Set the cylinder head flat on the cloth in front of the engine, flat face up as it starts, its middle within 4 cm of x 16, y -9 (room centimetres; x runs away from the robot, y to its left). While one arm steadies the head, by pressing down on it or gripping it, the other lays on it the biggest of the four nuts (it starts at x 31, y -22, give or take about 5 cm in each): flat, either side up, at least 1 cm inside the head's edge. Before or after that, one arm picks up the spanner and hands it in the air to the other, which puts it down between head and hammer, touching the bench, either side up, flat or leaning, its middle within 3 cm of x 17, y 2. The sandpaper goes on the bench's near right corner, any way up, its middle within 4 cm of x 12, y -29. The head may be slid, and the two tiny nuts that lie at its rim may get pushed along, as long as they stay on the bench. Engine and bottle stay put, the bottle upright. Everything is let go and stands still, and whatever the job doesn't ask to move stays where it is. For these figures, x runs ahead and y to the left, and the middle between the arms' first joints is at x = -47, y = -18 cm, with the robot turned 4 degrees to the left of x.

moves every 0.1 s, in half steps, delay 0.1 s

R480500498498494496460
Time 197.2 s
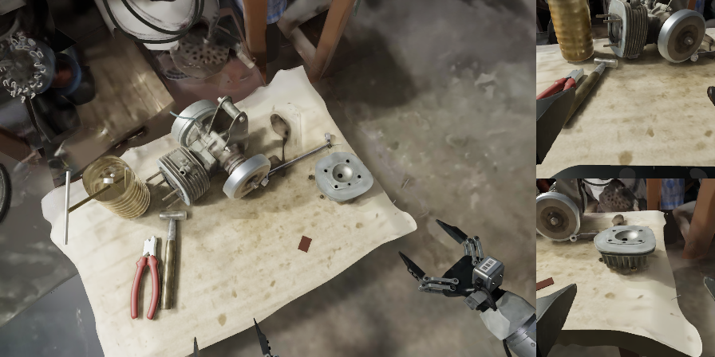C571 R569669281443527577581503559102e661662149 L480664241472523593596502528102e533663088

R462502499493488492460
R435500497490478485460e523500594
R419502497488472481473e523496621
R413504499489468480485
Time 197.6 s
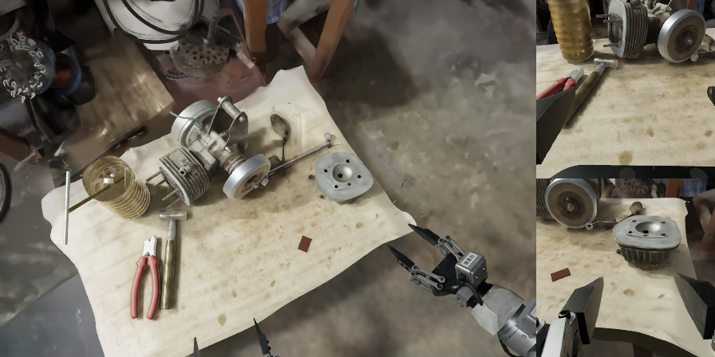C571 R558670280436539566572500569052e664659165 L480664241472523593596502528102e533663088

R412508496487468479494
R418516499486468476500e593374752
R426530501487464470500e556346749
R433534505487464470500e498356701
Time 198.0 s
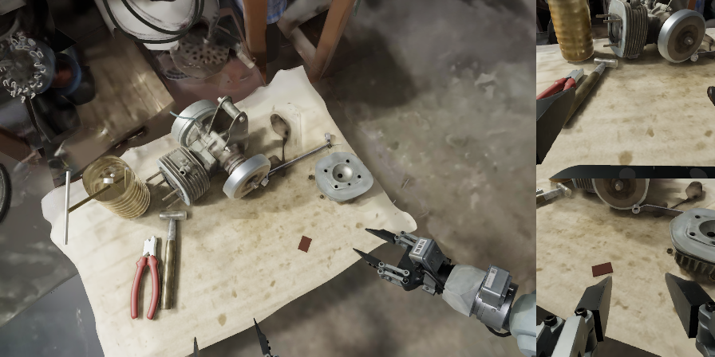C571 R539673277429555544553501585047e671646201 L480664241472523593596502528102e533663088

R438532508488466472500
R437538510494480483500
R437544510499494490500e435476553
R445548496e451486534
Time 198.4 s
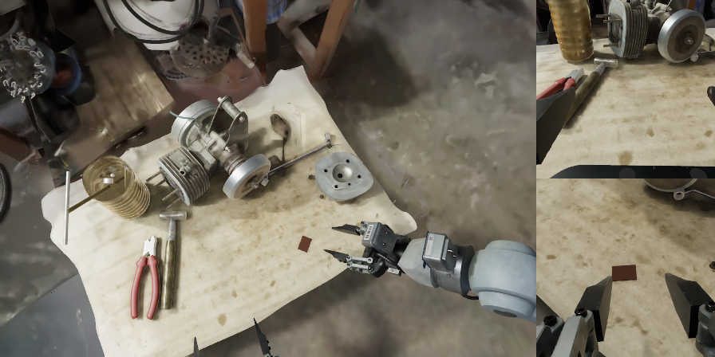C571 R527678278431566529539501592047e666629225 L480664241472523593596502528102e533663088

R461536503
R484522504
R496510502e497494505
R501500505
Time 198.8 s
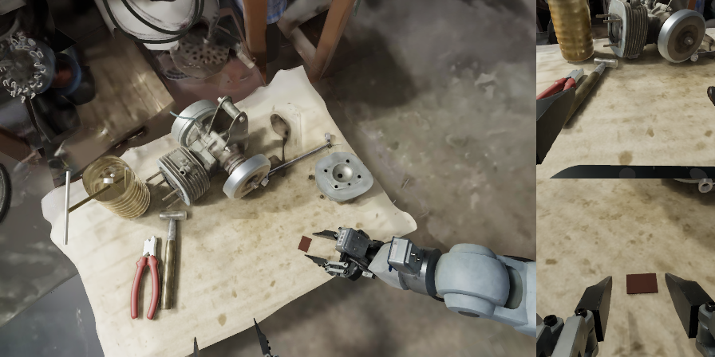C571 R520684277431567528539500592047e658628229 L480664241472523593596502528102e533663088

R502500504
hold
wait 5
R493520505
R483540509500498500500
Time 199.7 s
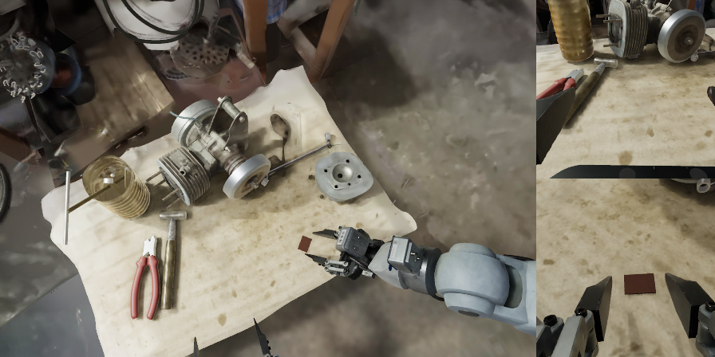C571 R520685278431567529539500592047e658627230 L480664241472523593596502528102e533663088

R487542502
R497530501e494482515
R498516499e499474518
R502510501
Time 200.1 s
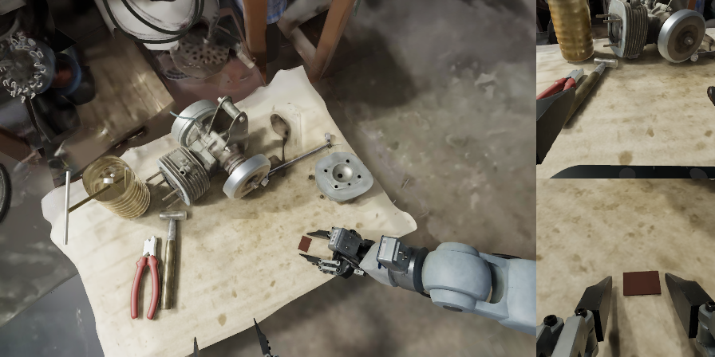C571 R518692279431567528538500592047e656627231 L480664241472523593596502528102e533663088

R502504501500500500478
R500502500500500500478
R501502498500500500485
R499502497500500500495
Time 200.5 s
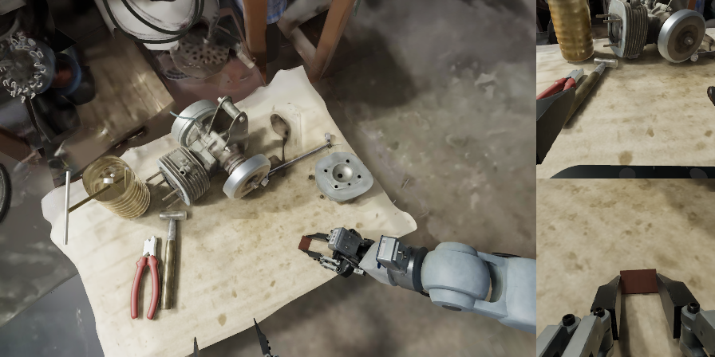C571 R519692279431567529538500592031e656625232 L480664241472523593596502528102e533663088

R499502497500500500495
R500502496500500500495
R499482497500500500505
R499462497
R498464503e505472515
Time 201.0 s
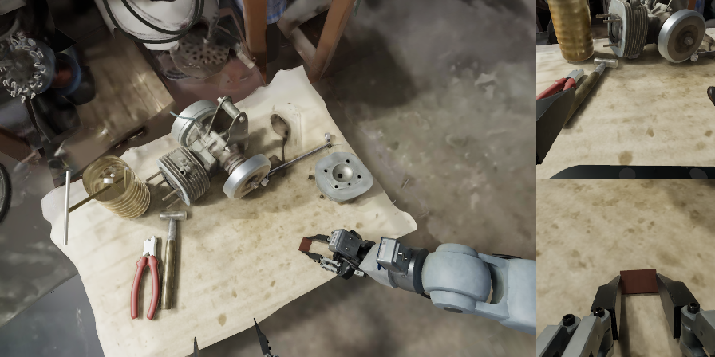C571 R519691278431567528538500592031e656625232 L480664241472523593596502528102e533663088

R497478505e502476513
R501496503
hold
R498494503
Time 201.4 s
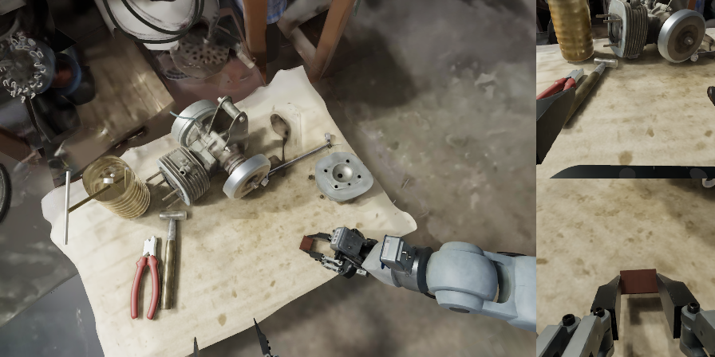C571 R519688278431567528538500592031e657622234 L480664241472523593596502528102e533663088

R498494503
hold
hold
hold
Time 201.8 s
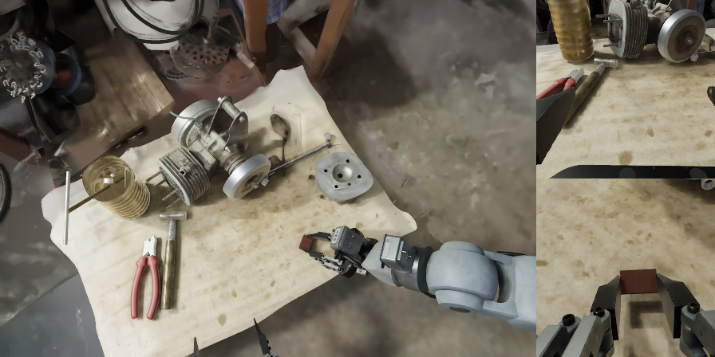C571 R519688279431567529538500592031e658621234 L480664241472523593596502528102e533663088

R525496505500498500500
R552494509
R590496519500496500500
R607498518500492500500e584448486
R621512523501494498500e584448479
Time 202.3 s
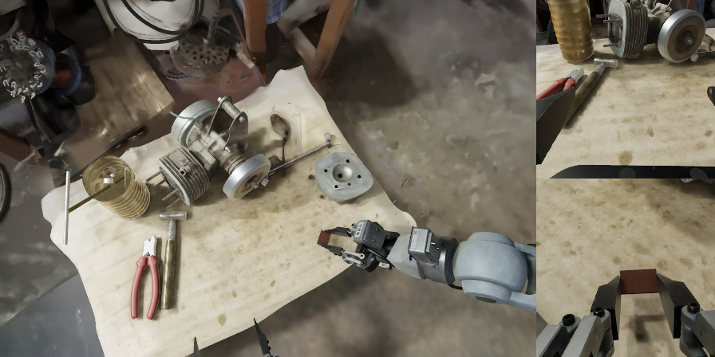C571 R531686281430566527536501593031e667617232 L480664241472523593596502528102e533663088

R615516520501494498500
R593524514499494497500
R572528511499494497500
R538526506
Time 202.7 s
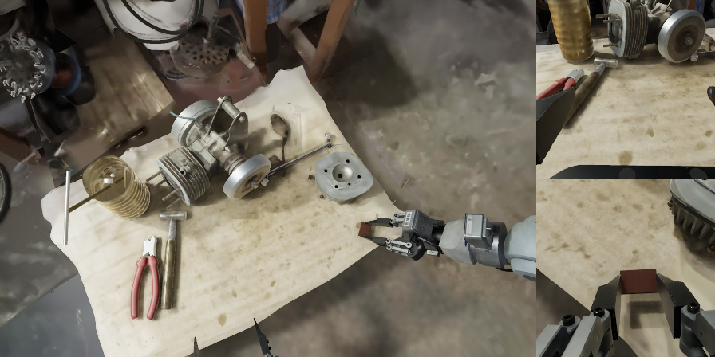C571 R552688285429566524532500595031e681609228 L480664241472523593596502528102e533663088

R517524503
R502514497498500499514
R500508496500500500514
R499504497500500500510
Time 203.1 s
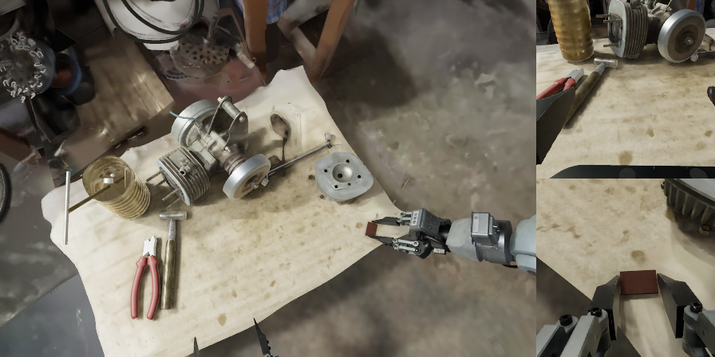C571 R555691286429566523531500595037e682608227 L480664241472523593596502528102e533663088

R499504497
R501504498
R499504497
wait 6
R500480500
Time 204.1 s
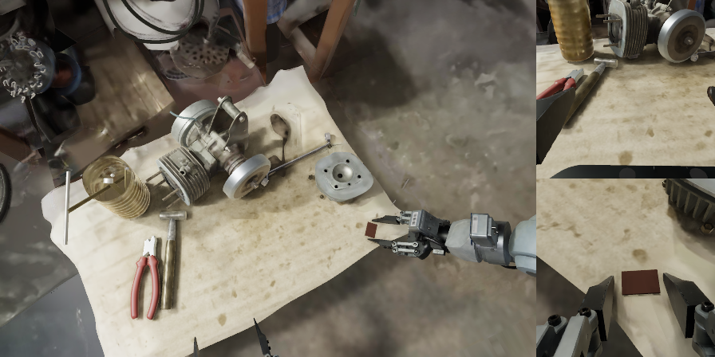C571 R555692286429567523531500595043e682608227 L480664241472523593596502528102e533663088

R500460500
R500438523501490503540
R503434543501478503540
R507448573502478501539
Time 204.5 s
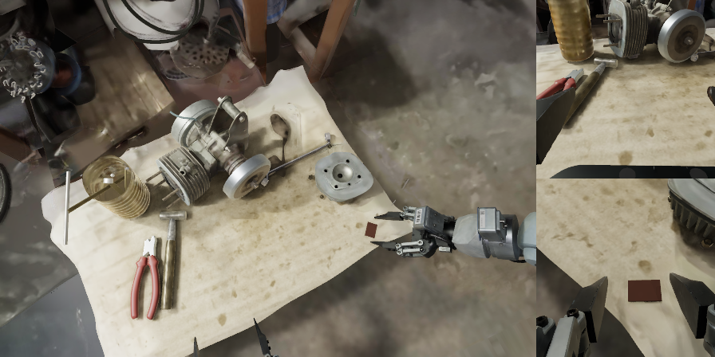C571 R555685286428567517525501597063e682606228 L480664241472523593596502528102e533663088

R499464582502482501521
R495480585503482499510
R493486588503482499500
R488492590502482501500
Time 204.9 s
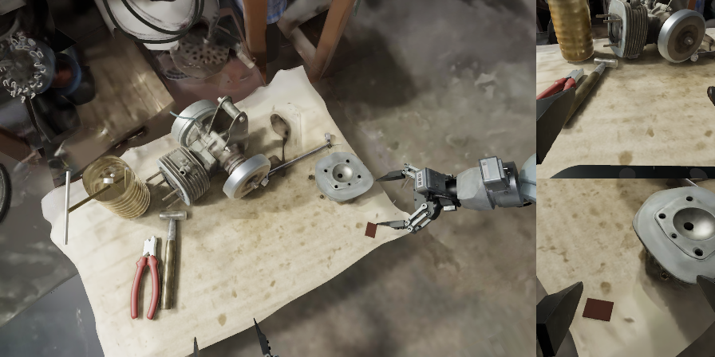C571 R554678300425566505508501600093e671604235 L480664241472523593596502528102e533663088

R486498589503480499500
R488506569501480498500
R491506552501484498500
R502506533501494498500
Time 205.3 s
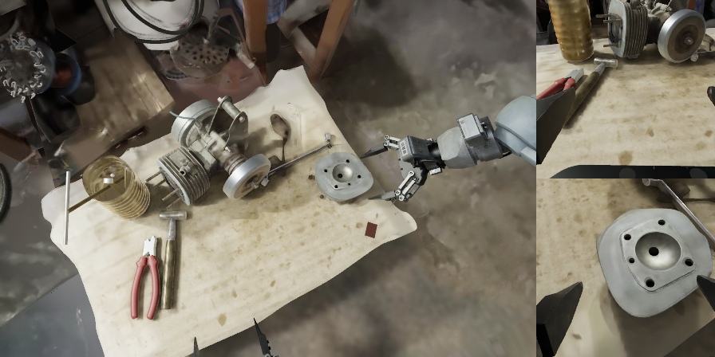C571 R549679312426566491488501599094e650604243 L480664241472523593596502528102e533663088

R509502521
R507498508
hold
hold
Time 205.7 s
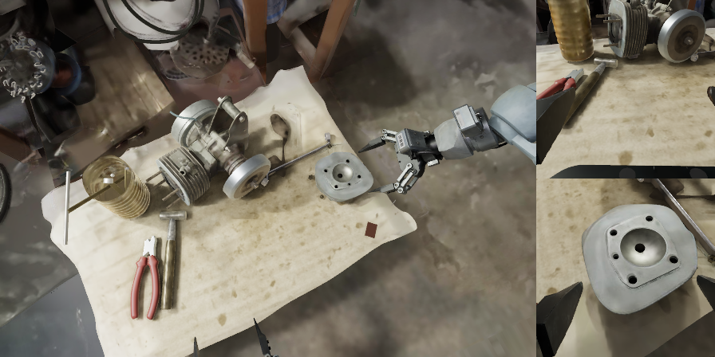C571 R549679315426567491489501599094e644604244 L480664241472523593596502528102e533663088

hold
R495520501
R488542500
R484538491
R484516488
R475502479
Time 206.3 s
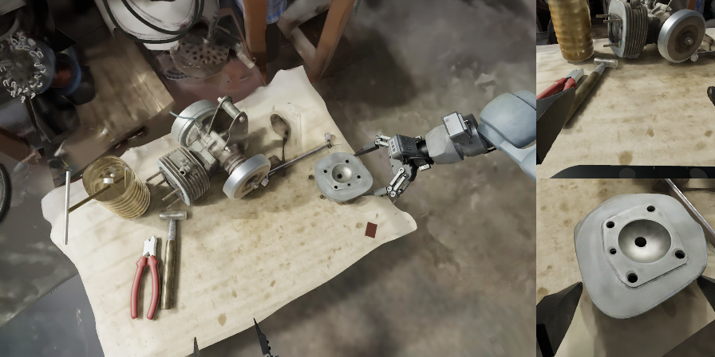C571 R547684314426567492489500599094e642606244 L480664241472523593596502528102e533663088

R470500469
R459500451
R449500441
R444500433
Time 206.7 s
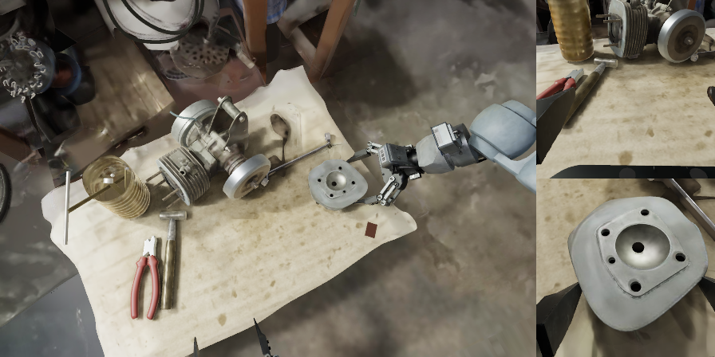C571 R541684309426567493490500600094e645607244 L480664241472523593596502528102e533663088

R442498432
R444496436
R444496436e507520492
R446498437e503524490
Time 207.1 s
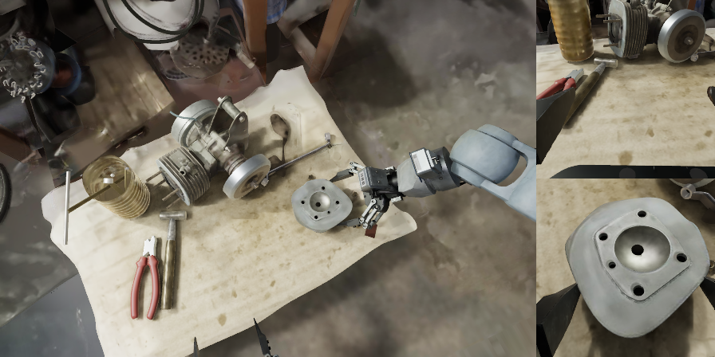C571 R531685297426567492490500599095e647608243 L480664241472523593596502528102e533663088

R443496438
R443496438
R443496435
R449496441
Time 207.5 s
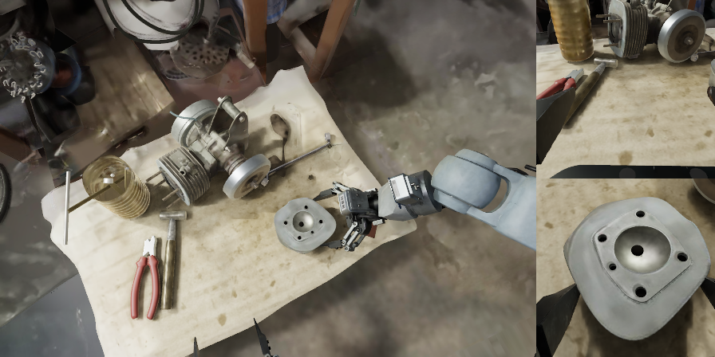C571 R521685287426567493490500599095e647611241 L480664241472523593596502528102e533663088

R455496449
R466496462
R475496472
R487496483499500502506
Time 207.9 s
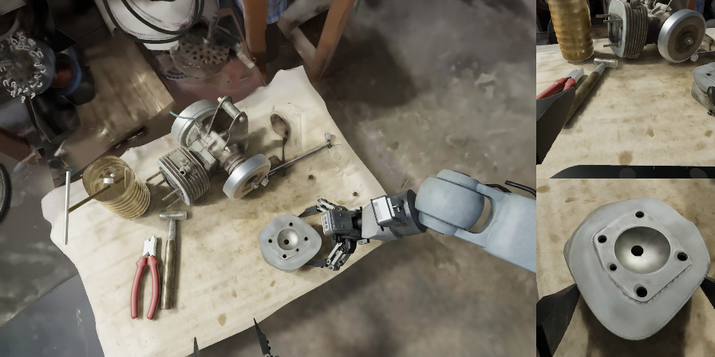C571 R514685278426567492489500599095e645613241 L480664241472523593596502528102e533663088

R492496491499500502506
R496496495
R497496498
R497496498
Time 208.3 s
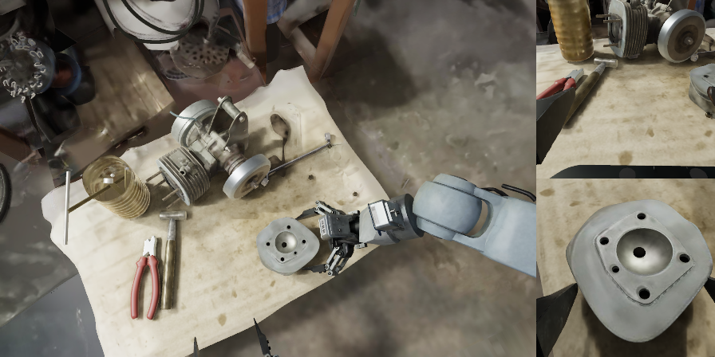C571 R513685277426567492489500599101e646613241 L480664241472523593596502528102e533663088

R498496499
R498498499
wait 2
R511496501
R524494502
R538476506
R544460504
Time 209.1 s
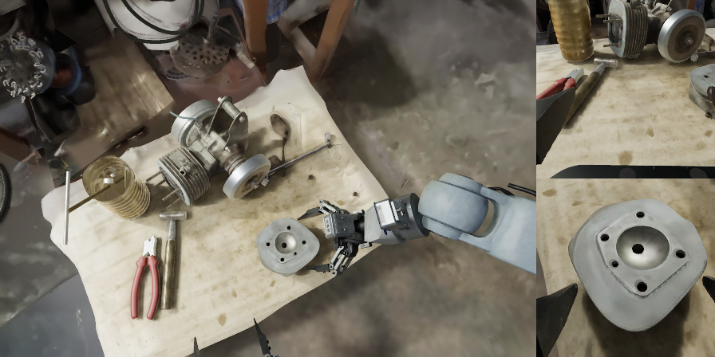C571 R516683277426566492489501599101e647612241 L480664241472523593596502528102e533663088

R536458550514494487460
R526464591526490478460
R517476620532490477460
R519494624531492474460
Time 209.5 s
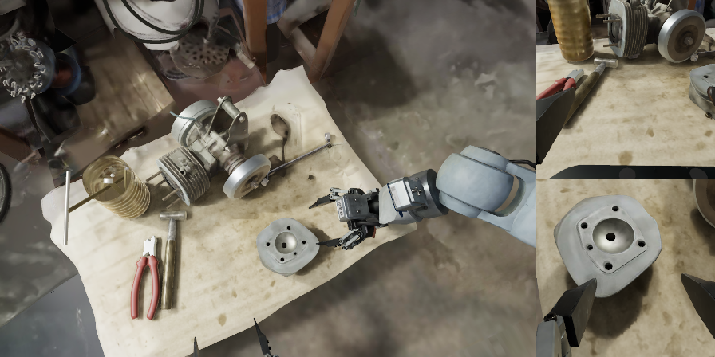C571 R522676288433574496483490598066e647604244 L480664241472523593596502528102e533663088

R516508625529492473466
R514512625531492474478
R514526625535492471491
R513534623537490468500
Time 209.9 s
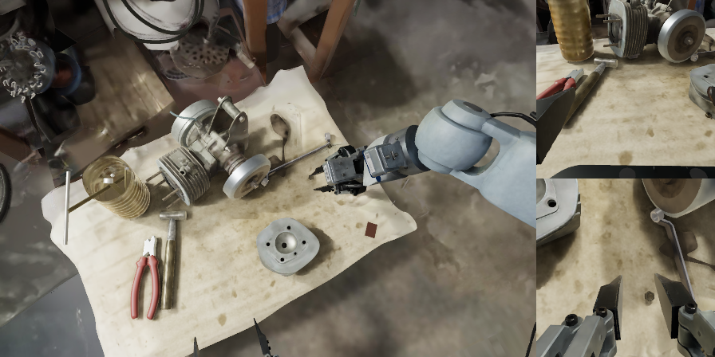C571 R523677311447584509472472592027e630597247 L480664241472523593596502528102e533663088

R510536591533490471500
R512534564529494473500
R512520535516498484500
R505506512505500496500
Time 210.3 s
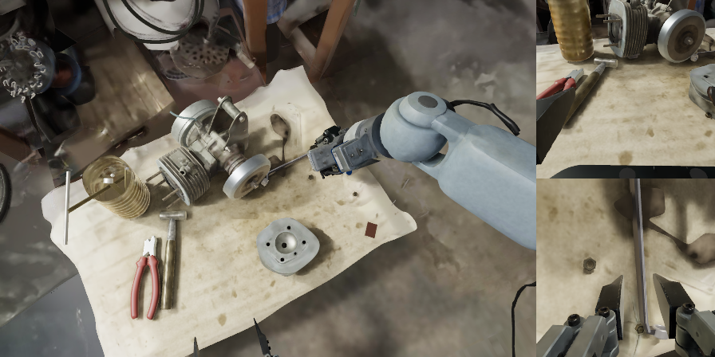C571 R523684326462589525459460582026e613595245 L480664241472523593596502528102e533663088

R508500509
R508500507
R507502504
R507502504
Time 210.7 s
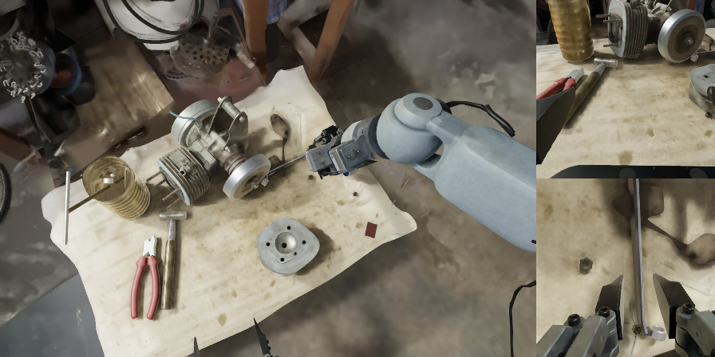C571 R523684327462589525459459582026e612595245 L480664241472523593596502528102e533663088

R505500503
R502500501
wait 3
R499520511
R498540520
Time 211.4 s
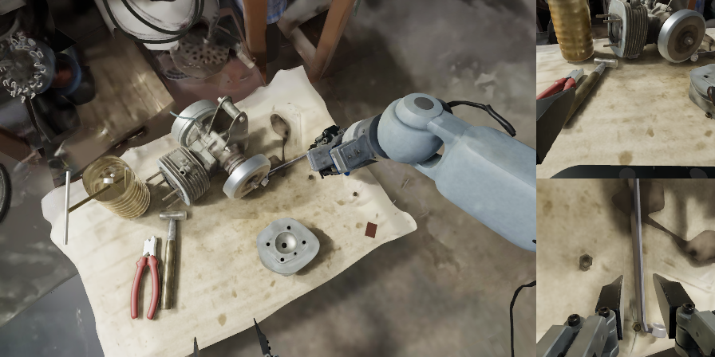C571 R524684328462589526459459582026e611596244 L480664241472523593596502528102e533663088

R501542514
R506530513
R504516509
R502512504
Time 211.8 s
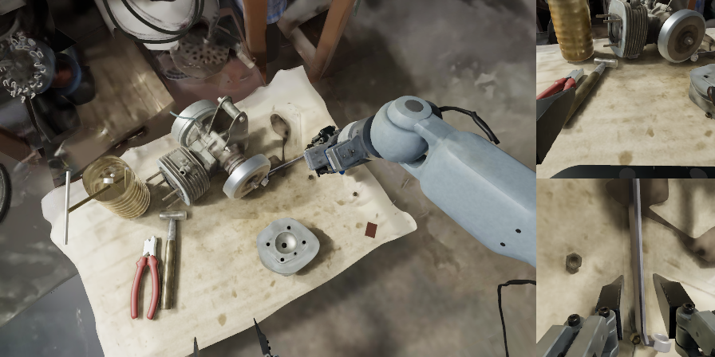C571 R523690331462589526459459582026e602599241 L480664241472523593596502528102e533663088

R502506501499500497474
R501506498499500497474
R499504497500500500485e502502501
R501504498500500500486
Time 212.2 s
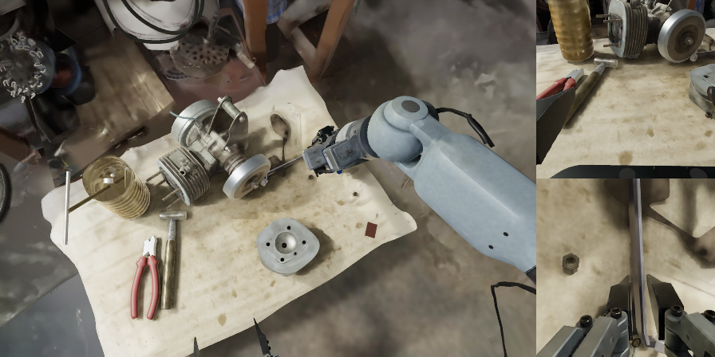C571 R523691331463589526459459582015e598600239 L480664241472523593596502528102e533663088

R501504498500500500486
R501504498500500500486
R501494498
R501484498
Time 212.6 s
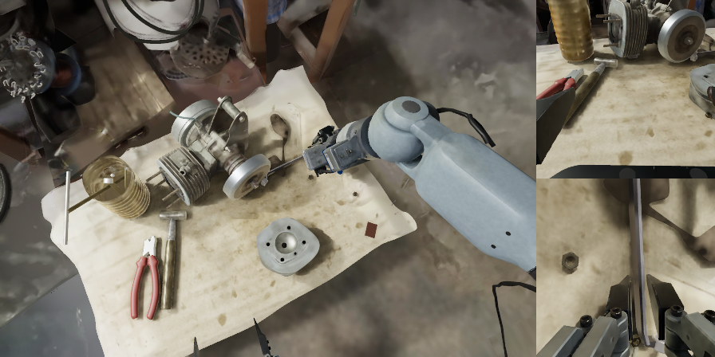C571 R523691331463589526459459581015e601600240 L480664241472523593596502528102e533663088

R511472488
R521458480
R510468483
R486484485499494502490
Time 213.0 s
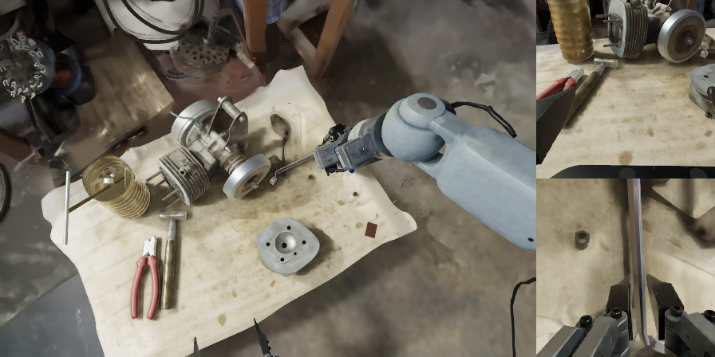C571 R529687330465590527460460582015e612597244 L480664241472523593596502528102e533663088

R484494491
R495494501
R498494503
R497494501
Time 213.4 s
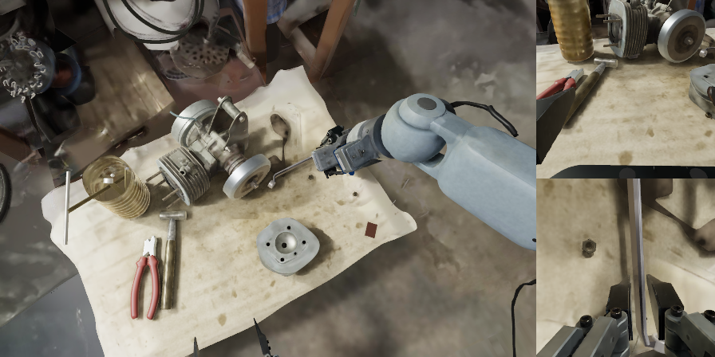C571 R527686328464590525458460582015e612596245 L480664241472523593596502528102e533663088

R496494500
R497496501
hold
hold
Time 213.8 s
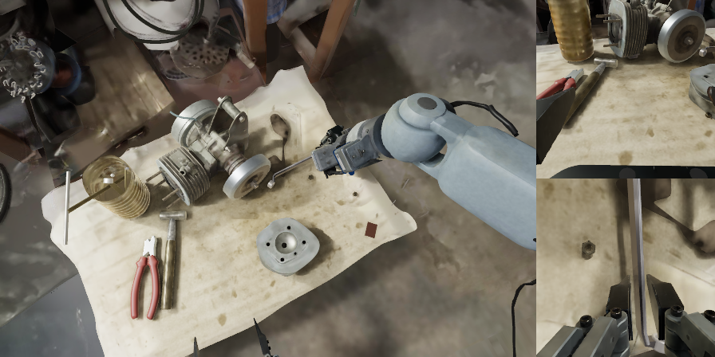C571 R527686328463590525458460581015e613595245 L480664241472523593596502528102e532663088

hold
R506486490 L503490506498514508460
R511472476 L507478516497526517460
R509456457511506509490 L507466525495542529460
R504450437522512515490 L514462531494554535464e340456505
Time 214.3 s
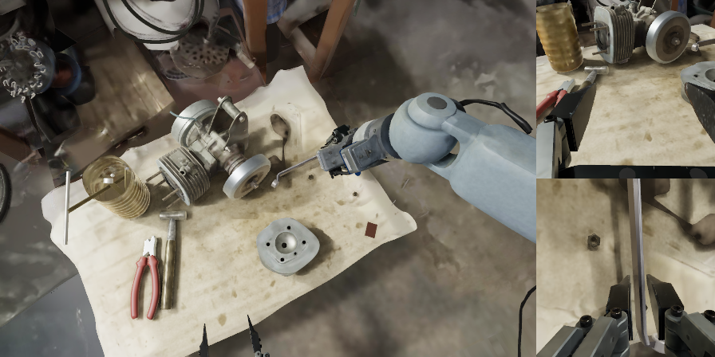C571 R530680327463587531464455582015e624594246 L483661244488523597599513509060e518660088

R496456410523510516490 L512462535493556537476e337446522
R484460399524510518490 L520470537493556537488
R485468397522510517490 L527474538493556537500
R487474398522510515490 L526480540493554537500
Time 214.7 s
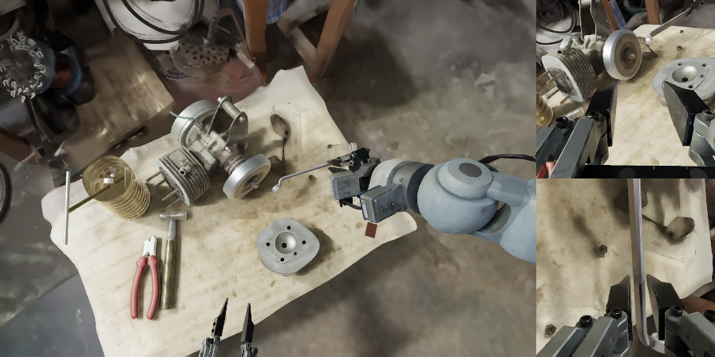C571 R531672315459576550479439576015e642591247 L488654250519528594589535472037e492651093

R487476402523510513490e463350513 L531484543493556537500
R500472415529514510490e443368507 L533488542493556537500
R506480409527516509490e439418502 L537492544493554537500
R499488401526514508490e436466500 L541496544493554537500
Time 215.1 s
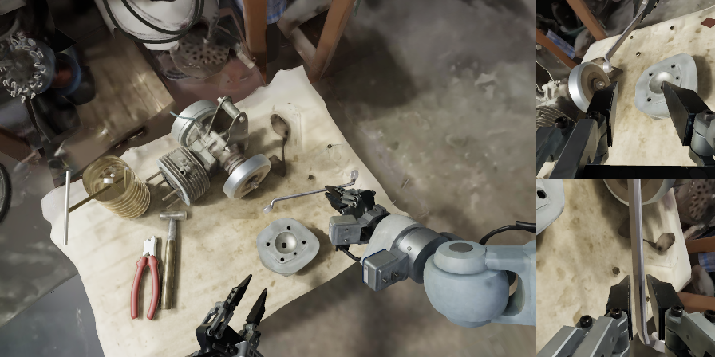C571 R528666299457563565495426567015e640576248 L496652258546542578557553438037e475640112

R486492400523510508490 L549500547492556534500
R481496404519508511490 L552504550492556534500
R485504422511506509490e443530499 L542506543495544529500
R483506437509504505490e440512496 L533506535496534523500e493442588
